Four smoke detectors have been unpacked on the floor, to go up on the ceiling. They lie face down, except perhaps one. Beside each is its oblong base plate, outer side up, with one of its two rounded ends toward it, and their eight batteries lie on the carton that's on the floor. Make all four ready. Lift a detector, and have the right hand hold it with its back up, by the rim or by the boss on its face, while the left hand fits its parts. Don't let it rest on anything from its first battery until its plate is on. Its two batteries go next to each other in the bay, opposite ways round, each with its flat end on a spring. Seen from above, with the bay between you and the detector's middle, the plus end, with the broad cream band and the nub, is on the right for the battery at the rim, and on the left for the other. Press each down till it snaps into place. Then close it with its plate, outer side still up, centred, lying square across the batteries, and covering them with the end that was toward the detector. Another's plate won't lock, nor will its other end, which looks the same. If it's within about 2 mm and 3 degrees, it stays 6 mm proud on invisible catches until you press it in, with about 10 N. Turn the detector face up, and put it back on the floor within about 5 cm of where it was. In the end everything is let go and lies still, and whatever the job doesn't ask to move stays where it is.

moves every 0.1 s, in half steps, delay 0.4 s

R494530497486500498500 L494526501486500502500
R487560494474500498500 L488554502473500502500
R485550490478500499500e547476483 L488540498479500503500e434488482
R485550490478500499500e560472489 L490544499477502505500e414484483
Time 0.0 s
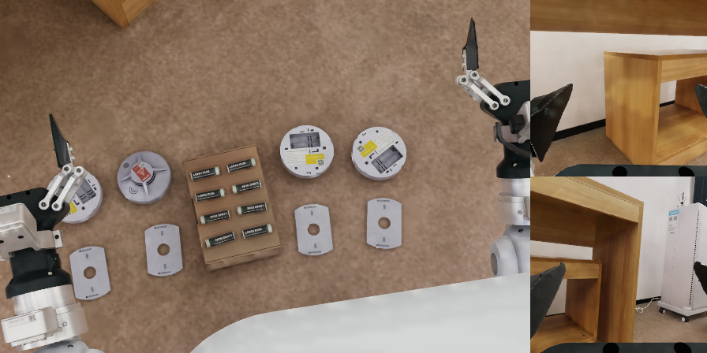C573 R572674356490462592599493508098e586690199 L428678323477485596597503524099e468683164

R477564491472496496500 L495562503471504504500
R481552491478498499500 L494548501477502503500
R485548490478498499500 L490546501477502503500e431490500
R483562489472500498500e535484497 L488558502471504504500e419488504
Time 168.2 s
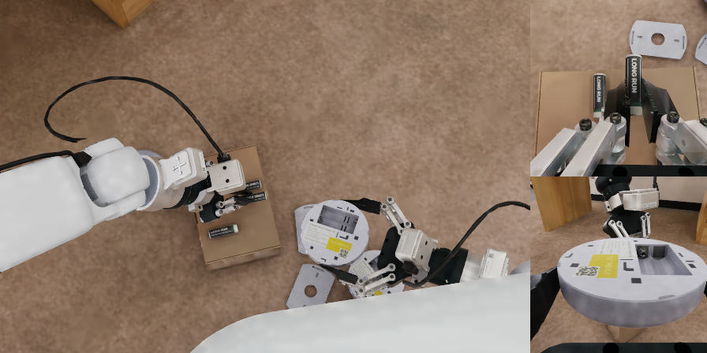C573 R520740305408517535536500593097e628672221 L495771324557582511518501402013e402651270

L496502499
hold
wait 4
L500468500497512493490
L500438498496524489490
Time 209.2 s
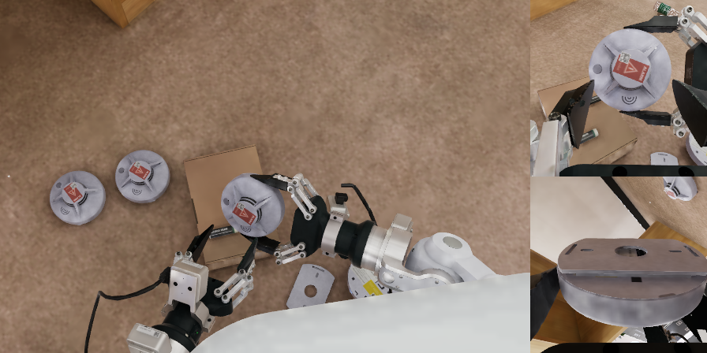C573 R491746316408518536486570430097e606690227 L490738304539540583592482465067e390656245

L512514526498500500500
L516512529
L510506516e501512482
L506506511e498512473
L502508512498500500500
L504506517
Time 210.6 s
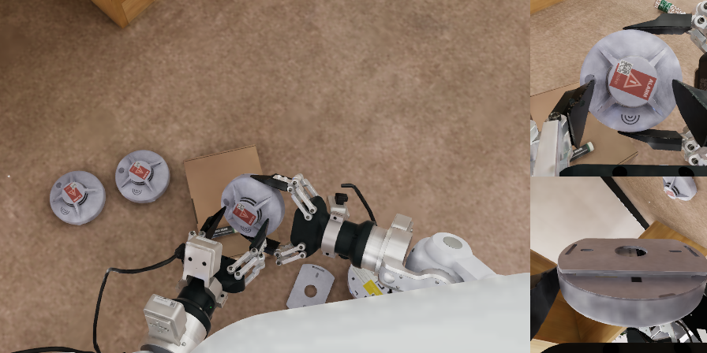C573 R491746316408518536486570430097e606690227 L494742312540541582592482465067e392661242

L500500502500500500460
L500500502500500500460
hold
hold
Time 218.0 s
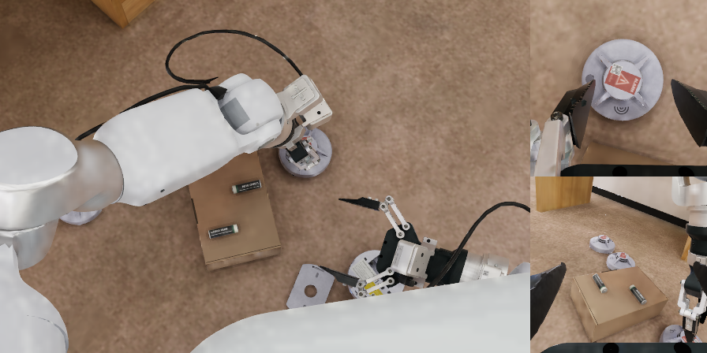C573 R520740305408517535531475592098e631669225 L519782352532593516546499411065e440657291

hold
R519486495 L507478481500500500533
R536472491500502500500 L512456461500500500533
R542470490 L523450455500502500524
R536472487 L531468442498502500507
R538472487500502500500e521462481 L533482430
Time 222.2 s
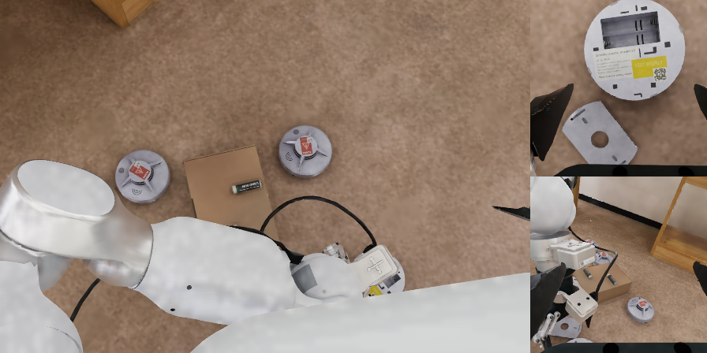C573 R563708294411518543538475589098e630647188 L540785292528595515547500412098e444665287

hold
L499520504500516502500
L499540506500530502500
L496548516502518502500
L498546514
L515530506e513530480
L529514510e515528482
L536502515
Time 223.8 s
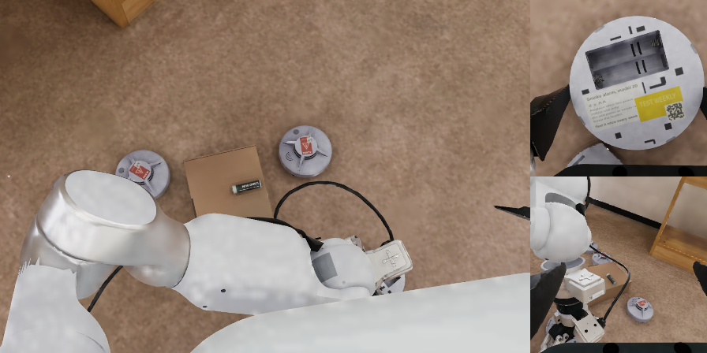C573 R564708294411518543538475589098e630647188 L547795295529595511535501406097e453669286

L499404504
L510424503
L513472494
L501498494
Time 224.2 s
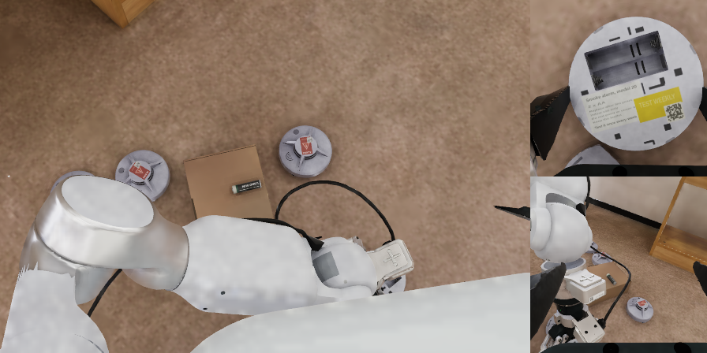C573 R564708294411518543538475589098e630647188 L547794295528595510535500406097e452670285

hold
hold
R475514504 L487474504502494498490
R448528506500498500500 L476446509505486495490
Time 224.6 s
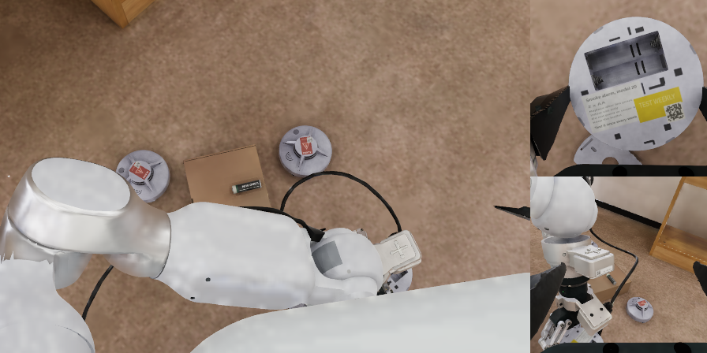C573 R564708294411518543538475589098e630647188 L548783295529595511535500406097e447665288

R434528506e455566493 L476432511505484493490
R438526509502498502500e446572494 L468444511503486490490e447468504
R441526515 L455458518503486490490e443462504
R443532516502498502500 L436470525505486495490
R464522511 L462482511503492496490
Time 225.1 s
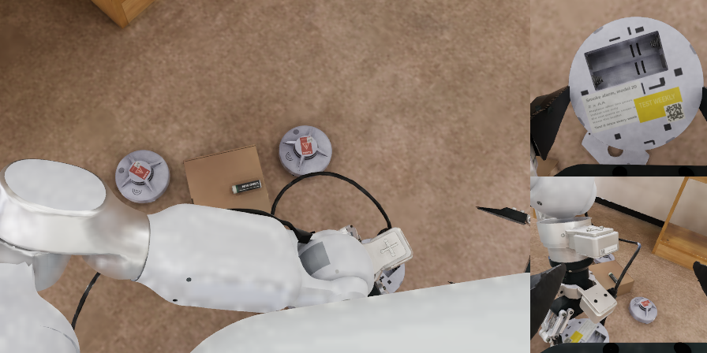C573 R558713295411519542537475589098e627652188 L544777297529594515541502409097e441664287

R466524511e464544509 L464482513503492494490
R457536514500498500500e456552510 L453478519503488492490e451468493
R447536516 L433478528503484494490e441462487
R466522513 L461484514503492494490
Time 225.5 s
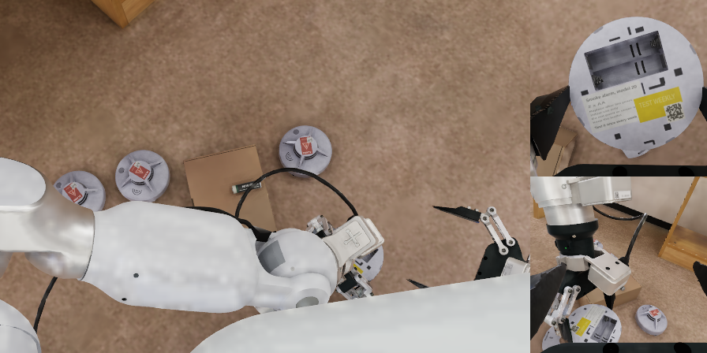C573 R547719297411517541536474589098e619663188 L534769301532592521551502414097e429658286

R464524511500498502500 L460486512503492494490
R456534514 L449480517503488492490
R447538514e457544520 L433478528503484492490
R464524509498498502500e466530513 L463484515503492494490
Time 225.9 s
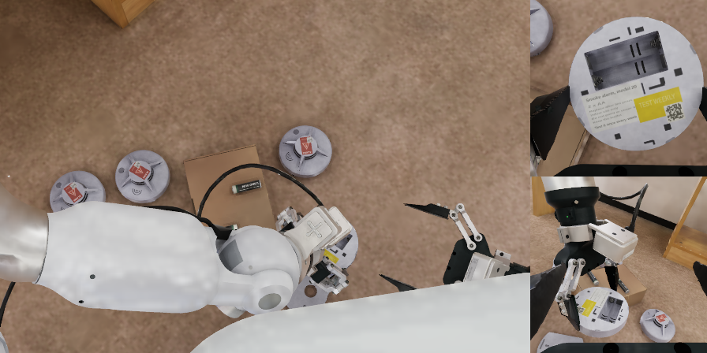C573 R540725299410517540535474590098e613671190 L525766304534591525557501418097e420654284

R464522513 L463484515503492494490
R455528518 L451478519503488490490
R443532518500498500500 L431478530503486492490
R462520511 L461486516501492494490
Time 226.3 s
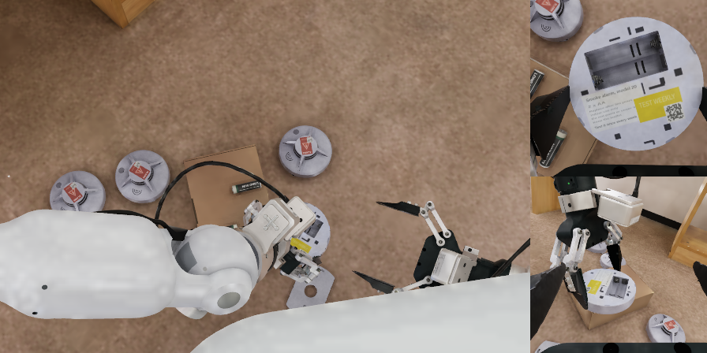C573 R531732301410517539534474590098e606678194 L513762308536588530565500424097e409649278

R461516514 L463482517503492492490e465492462
R451522517500498500500 L451478519503488490490e455488449
R443518518e485522534 L440478525503486492490
R459512516e500512528 L465480517503492494490
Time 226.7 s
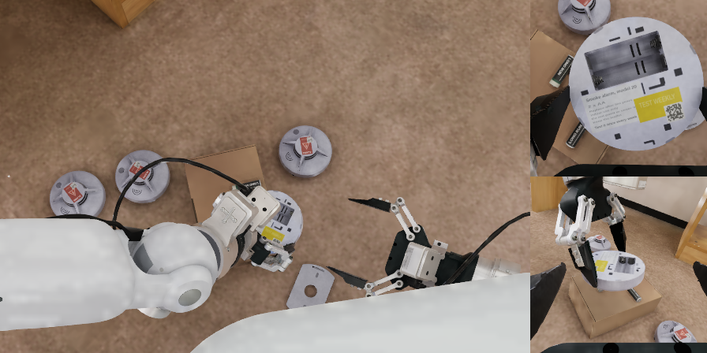C573 R523737304409518538533475591098e601683197 L503759312538586534570498429097e401645273

R464512509500496500500 L493478509503494494490
R468510509 L512476500503496494490
R470506512 L516476498
R474504508e505504519 L513480496500498498490
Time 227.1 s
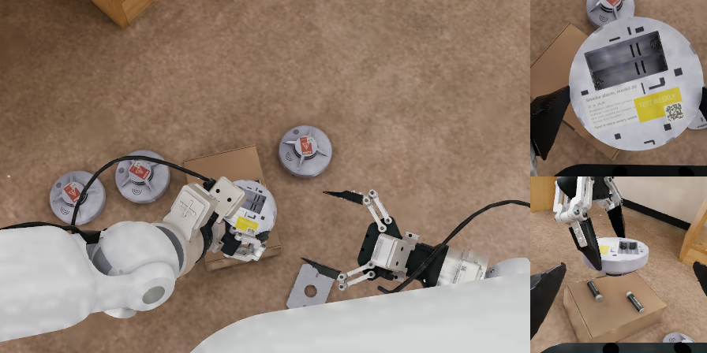C573 R513741308409517538533474591098e596688202 L492756316539583539576495435097e393642264

R479504507e513502520 L510484499500496498490
R484506502 L508486501
R486506502 L508488501
R485504504 L508488499501498496490
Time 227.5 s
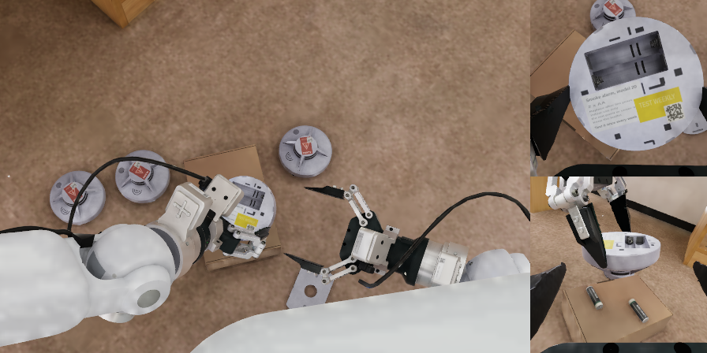C573 R508742310409517537532474591098e595690206 L494752315540582541577494437097e391641262

R483504504500498500500e508502517 L506488501e496506489
R487504504e513500518 L504490501
R494504499 L504494501
L504496503
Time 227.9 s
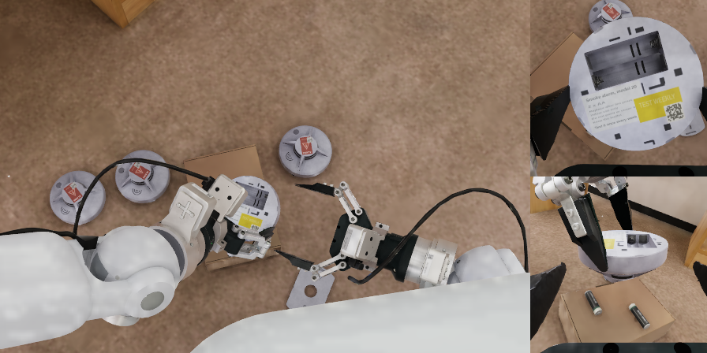C573 R504743311408517536531474591098e596690208 L495749315540582541578493438097e391641262

hold
hold
hold
R483506506
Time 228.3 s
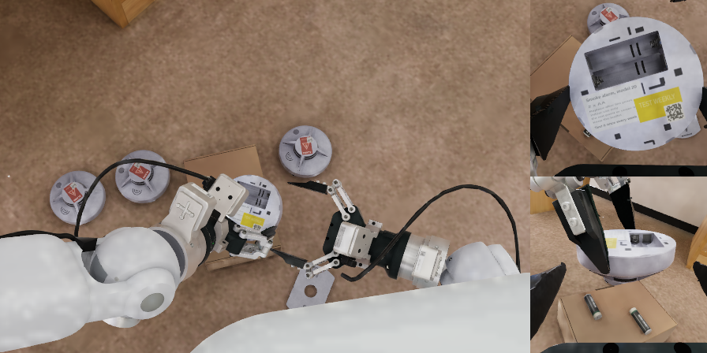C573 R502743312408517536531474592098e597691210 L496748315541581542578492438097e391641261

R466510511
R459506514502498502500
R466504511e498508526
R474506510e506504525
R486506502
R487504504
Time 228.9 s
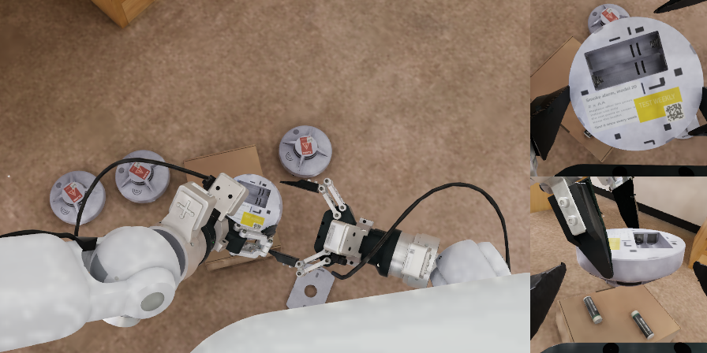C573 R498745313408517535530474592098e595692212 L496748315541581542579492439097e391641261

R487504506
R485502506e506502515
R485502504e510500518
R486504502
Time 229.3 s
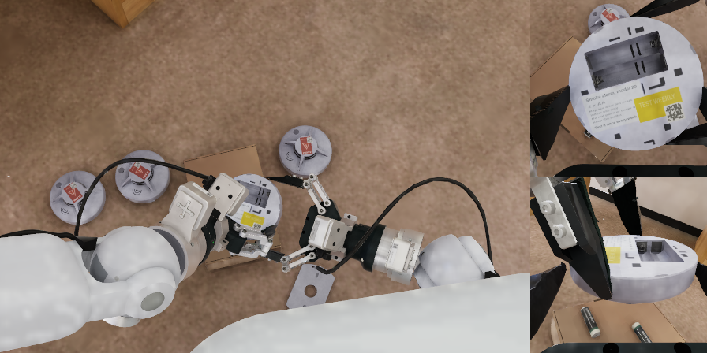C573 R494745314408516535530474592098e594693216 L496748315541581542579492439097e391641261

R485504504
R490502502500500500460
R496500499500500500460
R498500500500500500460
